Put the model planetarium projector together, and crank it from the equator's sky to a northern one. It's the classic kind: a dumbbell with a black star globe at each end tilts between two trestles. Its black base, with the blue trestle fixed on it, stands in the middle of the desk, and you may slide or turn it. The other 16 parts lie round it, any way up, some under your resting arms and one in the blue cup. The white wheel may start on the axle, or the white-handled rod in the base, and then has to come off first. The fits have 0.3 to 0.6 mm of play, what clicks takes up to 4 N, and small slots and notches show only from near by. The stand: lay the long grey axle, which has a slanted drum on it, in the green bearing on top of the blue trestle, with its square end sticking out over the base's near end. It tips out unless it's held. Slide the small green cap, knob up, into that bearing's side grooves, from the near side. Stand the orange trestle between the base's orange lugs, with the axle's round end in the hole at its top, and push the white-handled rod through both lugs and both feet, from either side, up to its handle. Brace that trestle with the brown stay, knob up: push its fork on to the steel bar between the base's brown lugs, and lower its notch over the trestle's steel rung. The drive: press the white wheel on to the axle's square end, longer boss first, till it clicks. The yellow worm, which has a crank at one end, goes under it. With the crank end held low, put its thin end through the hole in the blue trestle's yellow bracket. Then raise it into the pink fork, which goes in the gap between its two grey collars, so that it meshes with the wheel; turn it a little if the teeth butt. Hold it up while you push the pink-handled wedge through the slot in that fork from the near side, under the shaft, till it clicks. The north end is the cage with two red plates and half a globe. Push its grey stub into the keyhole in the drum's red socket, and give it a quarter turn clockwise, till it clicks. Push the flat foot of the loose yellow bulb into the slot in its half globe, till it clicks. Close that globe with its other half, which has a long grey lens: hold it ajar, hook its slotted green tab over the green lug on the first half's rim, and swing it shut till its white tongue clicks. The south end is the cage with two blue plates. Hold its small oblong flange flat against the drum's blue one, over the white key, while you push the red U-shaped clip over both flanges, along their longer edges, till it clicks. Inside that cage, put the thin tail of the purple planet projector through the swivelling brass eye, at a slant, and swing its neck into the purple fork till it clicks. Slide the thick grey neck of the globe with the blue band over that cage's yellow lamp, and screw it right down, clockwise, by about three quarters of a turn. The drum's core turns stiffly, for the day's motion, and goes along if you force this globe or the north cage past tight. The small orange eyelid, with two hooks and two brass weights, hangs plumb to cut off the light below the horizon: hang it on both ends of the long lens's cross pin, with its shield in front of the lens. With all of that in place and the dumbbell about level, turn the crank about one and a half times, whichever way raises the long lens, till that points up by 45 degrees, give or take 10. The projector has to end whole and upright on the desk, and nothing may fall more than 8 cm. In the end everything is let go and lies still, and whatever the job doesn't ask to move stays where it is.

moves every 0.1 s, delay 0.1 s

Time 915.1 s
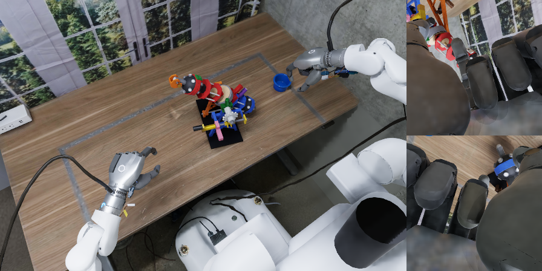C561 R581704416500600500536499407037e672677338 L462714349537575554477451584032e459676216

hold
hold
hold
hold
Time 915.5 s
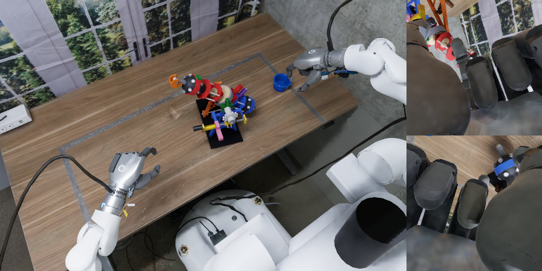C561 R581704416500600500536499407037e672677338 L462714349537575554477450584032e459676216

hold
hold
hold
hold
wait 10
done
